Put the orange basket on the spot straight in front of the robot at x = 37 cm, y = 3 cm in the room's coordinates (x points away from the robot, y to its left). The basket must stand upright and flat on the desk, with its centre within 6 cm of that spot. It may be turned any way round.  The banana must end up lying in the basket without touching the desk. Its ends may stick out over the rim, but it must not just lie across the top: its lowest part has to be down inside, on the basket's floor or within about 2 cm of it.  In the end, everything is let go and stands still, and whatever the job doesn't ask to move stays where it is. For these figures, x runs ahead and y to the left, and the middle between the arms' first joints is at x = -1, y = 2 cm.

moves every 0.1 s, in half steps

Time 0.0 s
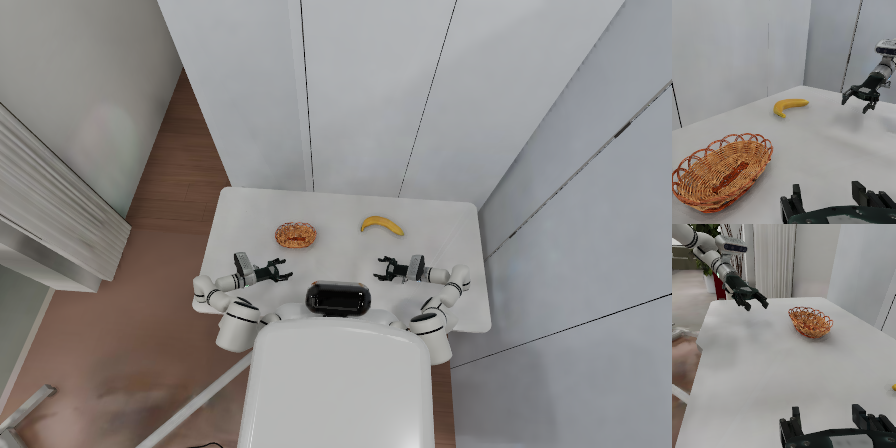C563 R547849380418549530531492595061e584786320 L457848380582540541549488413060e428790320

R505502510500504496500 L500502504502502504500
R509502521499508492500 L501502510505504510500
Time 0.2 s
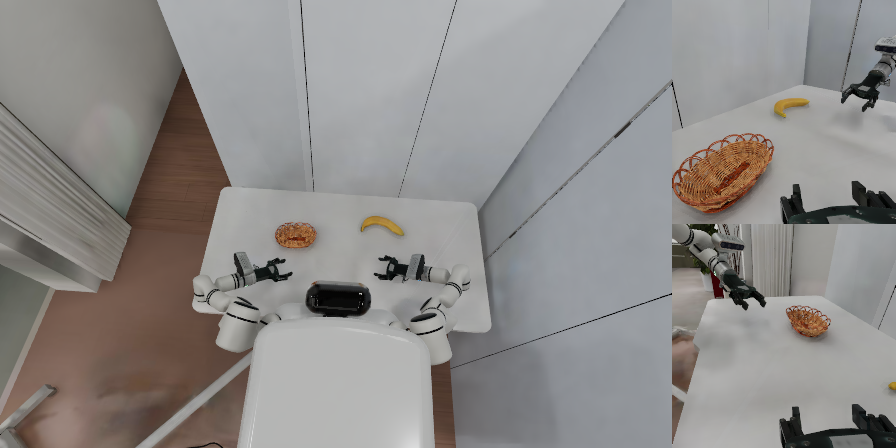C563 R548849382420551532533492594061e583787319 L457848380581541541548491413060e428790320

R517506543501514484500 L501504522507510520500
R522508559501520478500 L506506528510514525500
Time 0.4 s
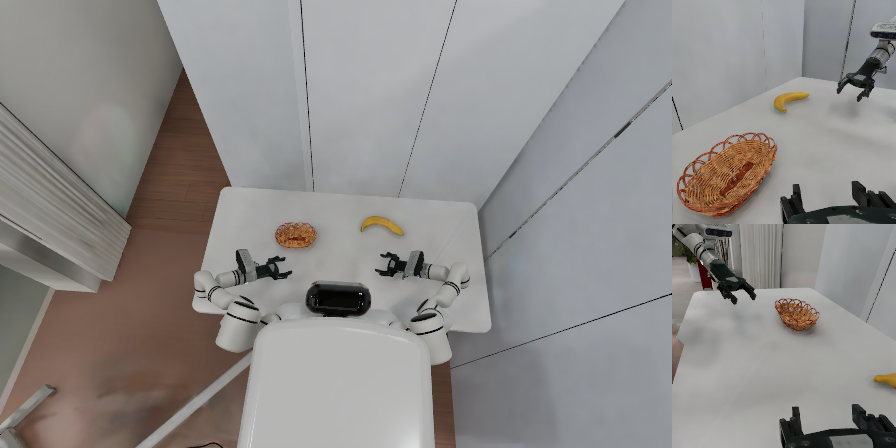C563 R551850387426556537538490592061e580788319 L457848383579546539546497411060e430790321

R512506539501512486500 L505504520507510518500
R510506537501512486500 L505504518507510518493
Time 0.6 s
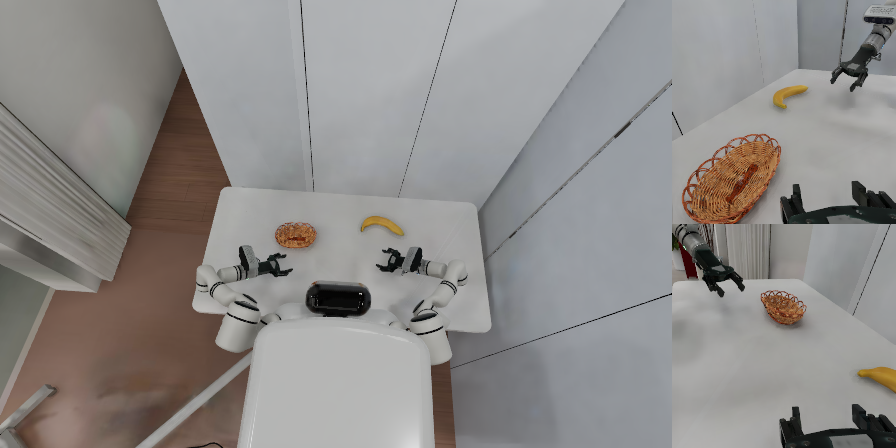C563 R552850391430559540542487590061e577789319 L457849385578551538543502410059e432790323

R521508555501518478500 L503506524510512525493
R515504549503514482500 L505502524509510519495
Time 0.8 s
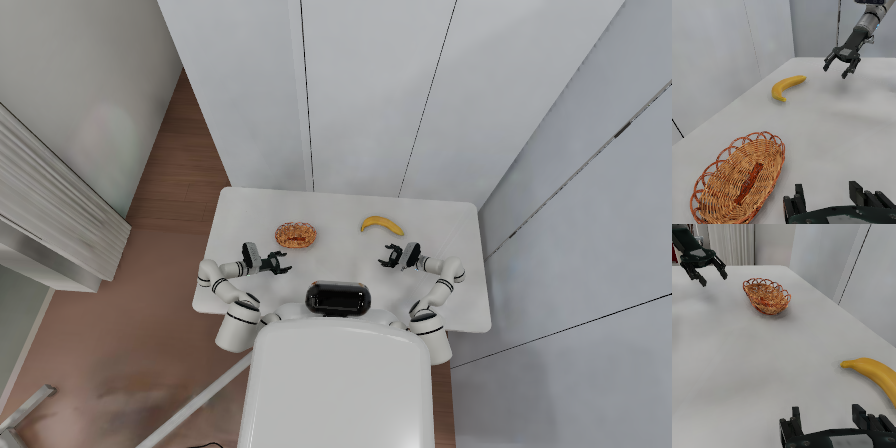C563 R555851397438564545546484587061e574789319 L457849387574556537539509408054e434790324

R513506545501514484500 L507504522509510519495
R522508559501520478500e484504499 L502508526510514525500
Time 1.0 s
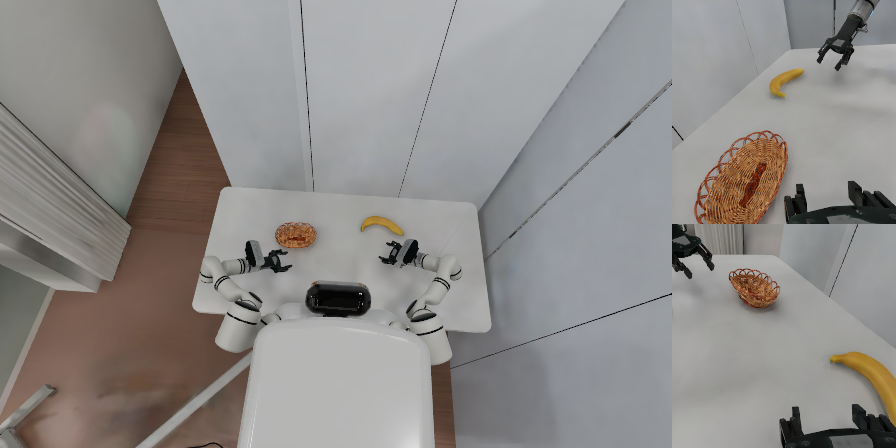C563 R556852402445568548550481584061e572790319 L457850390571560536534515407051e435790325

R515502549503514482500e494502496 L505504524507512520500
R519502547503514484500 L503504524509510521500
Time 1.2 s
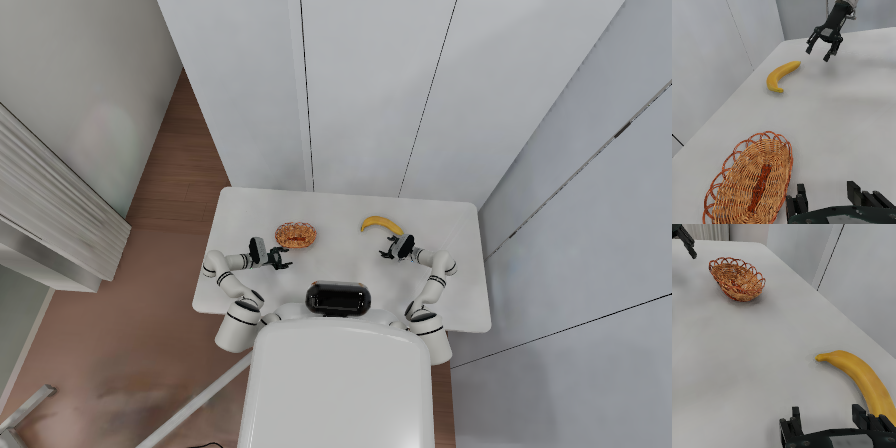C563 R558852407452571552553477581061e571790319 L457850392568564535529520406050e437790326

R530508558501520478500 L502506528512512527500e512502497
R515502551501514482500 L505504522509510519500e504502496
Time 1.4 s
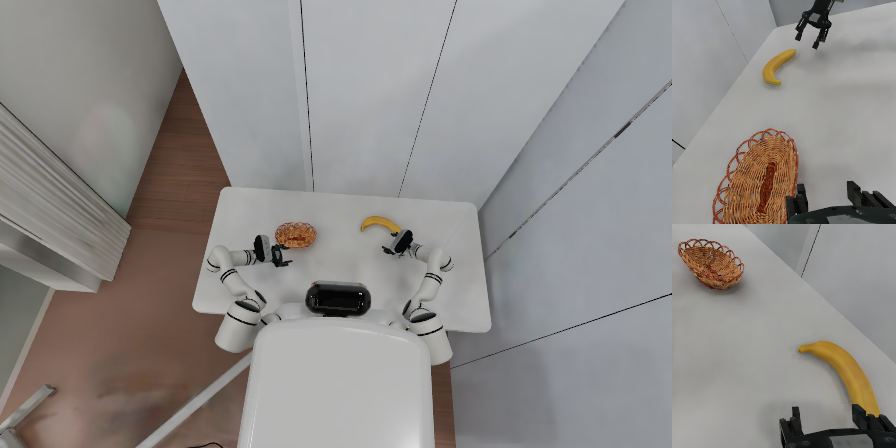C563 R561853413461574555557473577061e570790320 L457850395563569535523526406050e438790326

R511500545501512484500 L503504520507508518494
R519504547501516482500e499496510 L499506520507510520494
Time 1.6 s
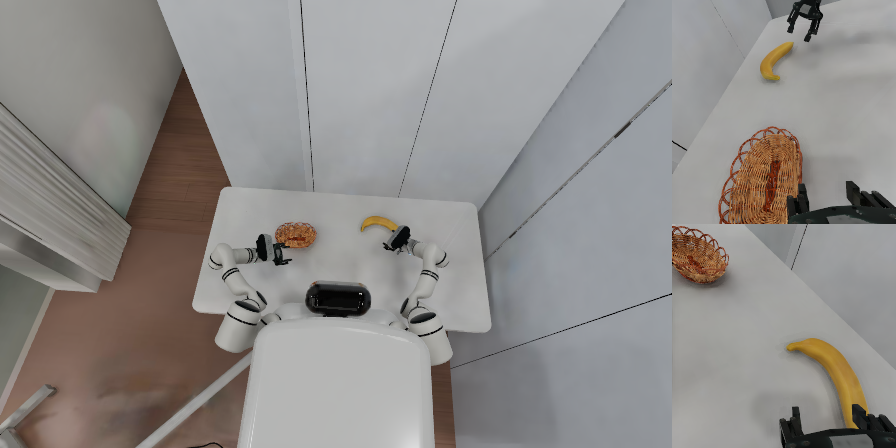C563 R562853417468576556560470574061e568789322 L457851397560572535519530406046e438790326

R515502549503514482500e503494510 L505502524509512519500
R514502527501508490500 L501502512505506512500
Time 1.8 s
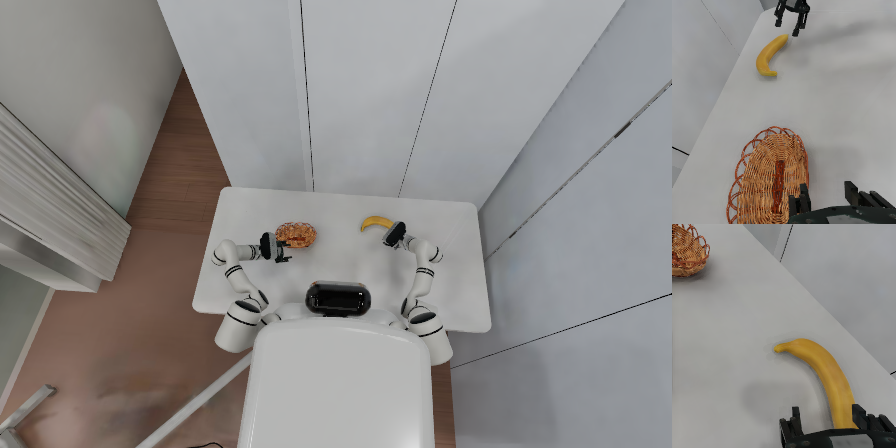C563 R563853421474577558561467572061e568789322 L457851399557575535514533407044e439790326

R517502523501506490500 L503502510505504510500
R511502523499508490500 L501504510505504512500e494502492
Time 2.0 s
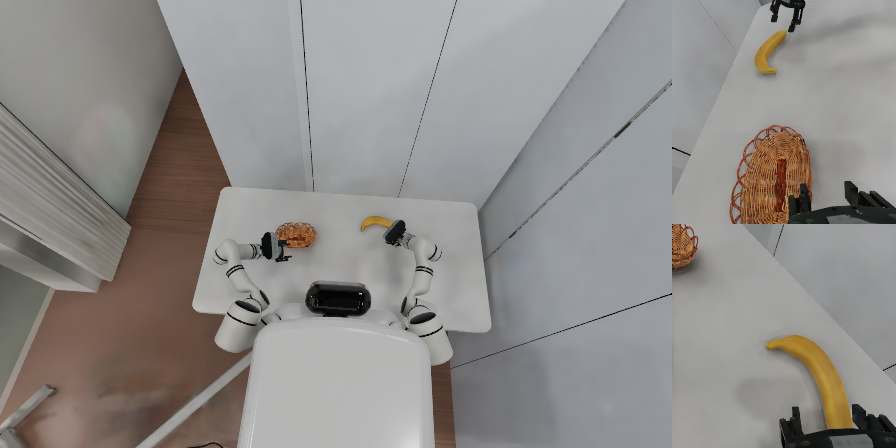C563 R565853423478578559562465570061e568788324 L457851400554576535511535407044e440790326

R510500525499508490500 L505504512505506510500e488502493
R503500520501504492500e520494507 L499502508502504508500
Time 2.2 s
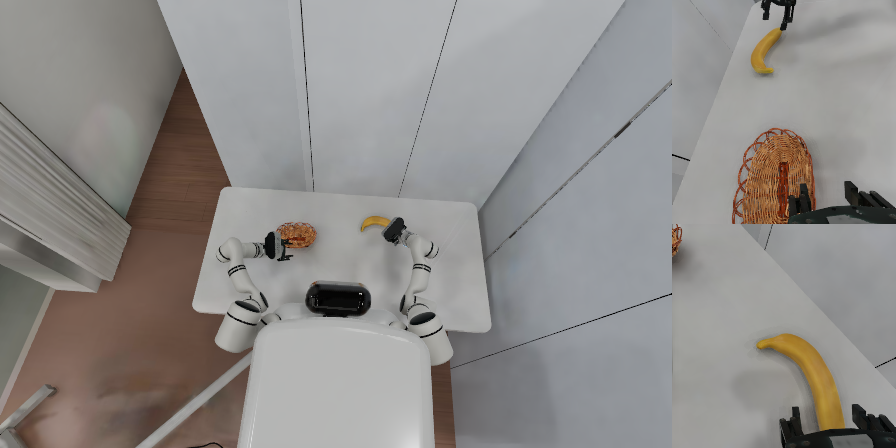C563 R565853426482578559563463568061e568787325 L458852401553577535508537407044e439790325

R503502516502504494500e528496502 L493502508502502508500
R517502511500506496500 L498500506502502506500
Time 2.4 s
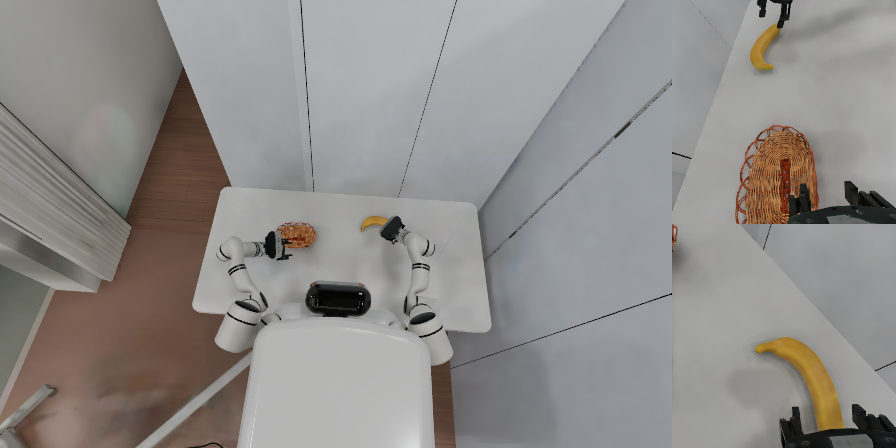C563 R566854427484579560564462567061e570787325 L457852402551578536507538408044e439790326

R517502511500504494500 L500502506502502504500
R507500512 L502502504502504504500e484500493
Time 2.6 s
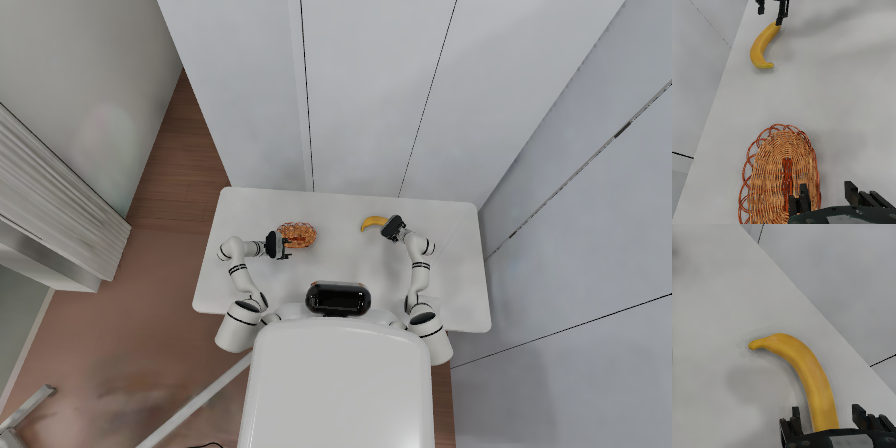C563 R567854428486579560564461566061e571786326 L458852402550579536505539408044e439790325

R505500512500502496500e518492507 L502502504502504506500e479502491
R507500512500504496500e522492505 L494502504
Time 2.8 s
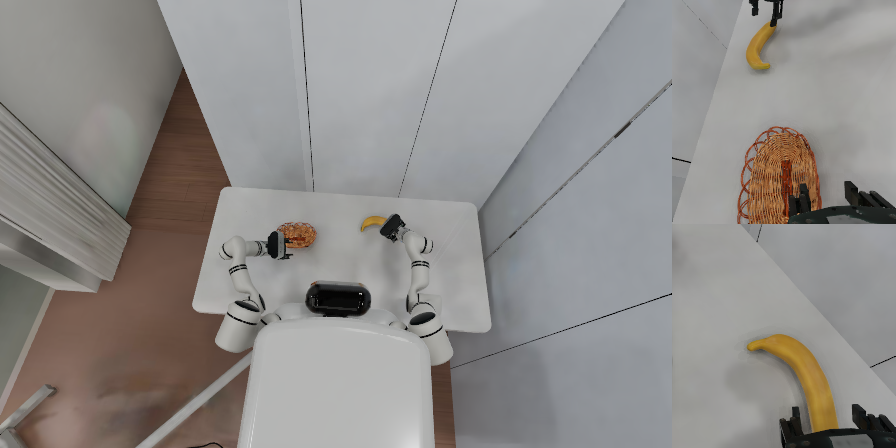C563 R566854429487579560564460566061e572786326 L458852403549579535503539408044e437790325

R508498507 L492500504
R508500501
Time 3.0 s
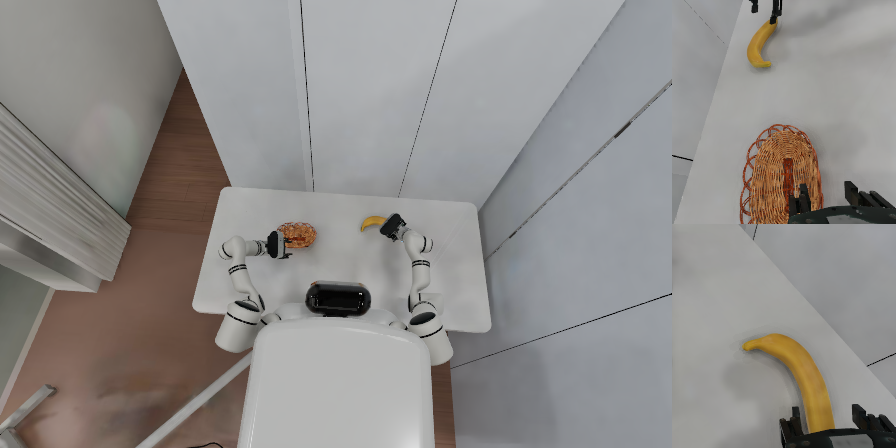C563 R567854430488579560564460565061e573785327 L458852403549579536503539408044e437790325

hold
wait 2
R506504500500506504500 L504506502
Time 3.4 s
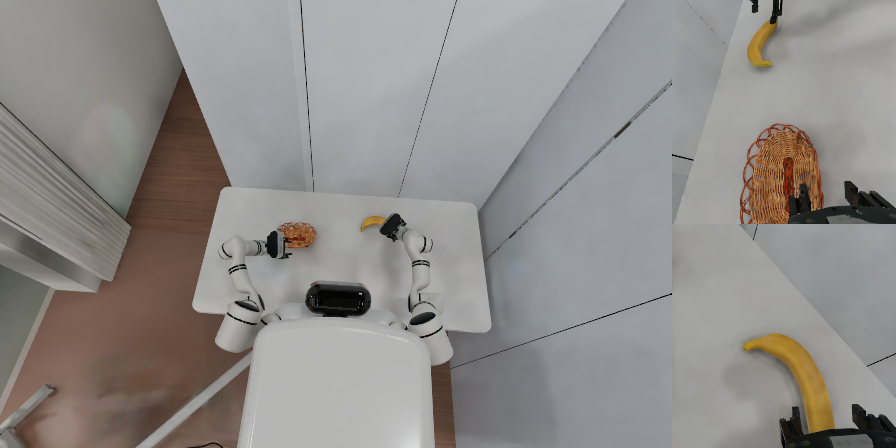C563 R567854430488579560565460565061e573785327 L457852403549579536503539408044e437790325

R510510501499512510500 L508512505
R512526505495520516489 L515522509500502502495
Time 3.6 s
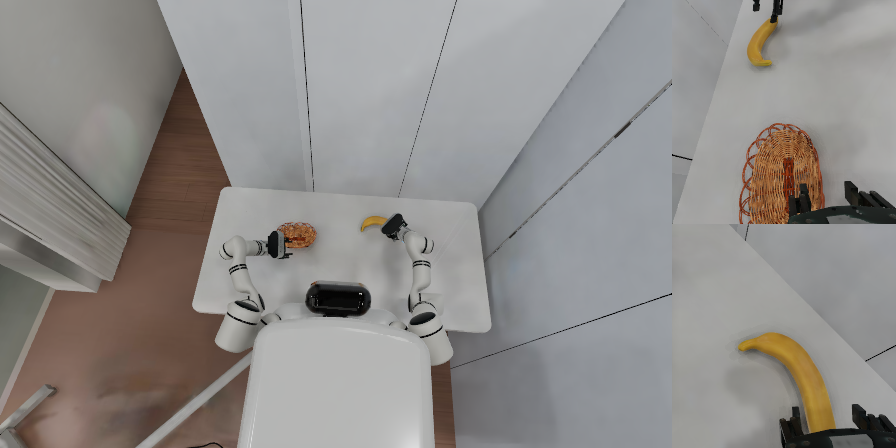C563 R569856430488579560570464562059e573785327 L458854404549580536503539408044e437790325

R513536513495526522489 L519530513500502502495
R505534524499516514492e508476532 L521530513500500500494e490498503
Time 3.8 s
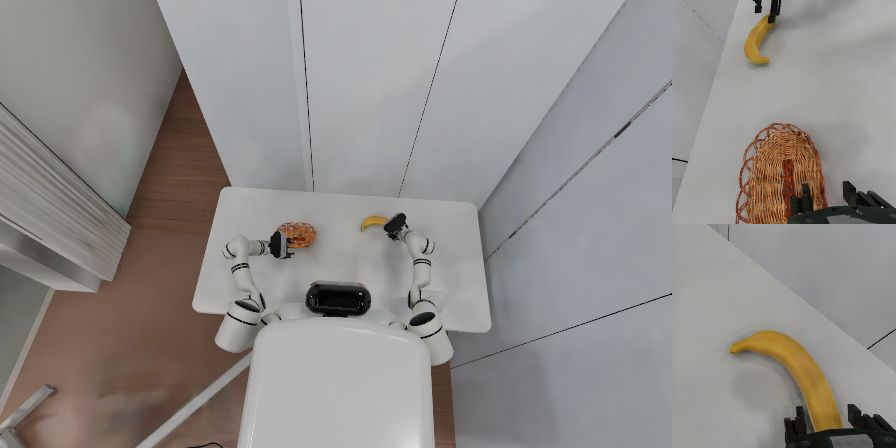C563 R570860431488580559577470556051e573783330 L460857405549580535502539408039e437790326

R498532528500506504500e506468540 L519526513e486496503
R498520528 L509520509
